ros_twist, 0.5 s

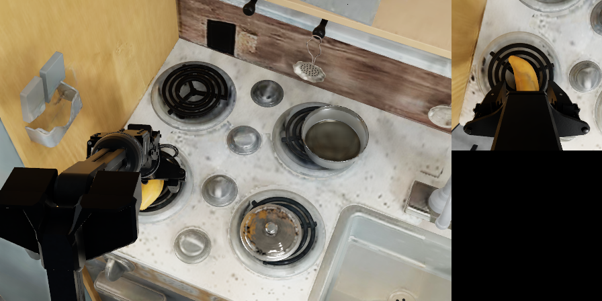R 336 134 39, 24 8 -97, 32 -95 0, 56. Camera -28 -149 864, 47 22 -86, 43 -90 0

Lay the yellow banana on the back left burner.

twist: {linear: {x: 0.001, y: 0.000, z: 0.002}, angular: {x: 0.00, y: 0.01, z: -0.01}}
gripper: {position: 0.000}
